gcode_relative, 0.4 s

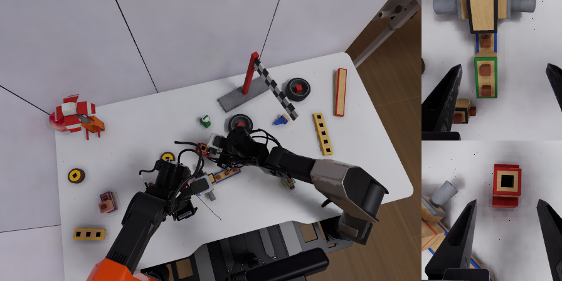R 351 35 77, 42 58 -70, 82 -57 2, 54. L 227 141 116, 7 -29 -95, -98 -17 -1, 79. Camera 177 86 823, 27 -7 -96, -26 -97 0

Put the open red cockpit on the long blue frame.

T1 G91 G1 X6.6 Y4.8 Z-9.0 A-0.2 B1.6 C-1.4 S53.4
T2 G91 G1 X-0.2 Y0.1 Z0.6 A-0.1 B-0.1 C0.0 S80.1
